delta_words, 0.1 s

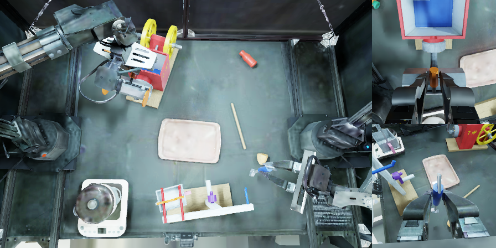R 238 633 21, -81 50 32, 36 -1 93, 15. L -126 622 296, -2 100 -9, 95 0 -31, 13. Camera 850, 4 97 22, 100 -4 0

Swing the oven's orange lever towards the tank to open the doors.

R right 0 close 15 L right 2 down 16 away 6 tipaway 0 close 5
